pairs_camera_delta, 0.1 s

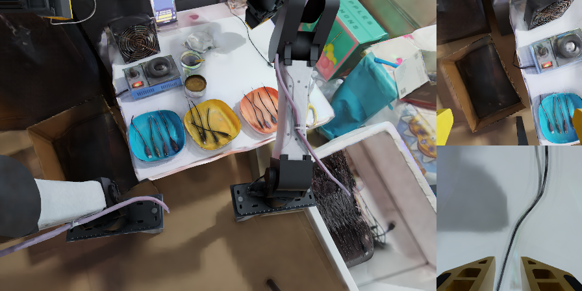R 118 -396 710, -23 22 95, 75 -58 32, 19. L -298 -204 333, -14 -8 99, 99 -9 13, 94. Camera 552, 7 -40 -91

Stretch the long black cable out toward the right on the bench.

R: position x=+7 y=+23 z=+20 rotation rx=-3.6 ry=+5.5 rz=+10.2 grip=+1 | L: position x=+0 y=+0 z=+0
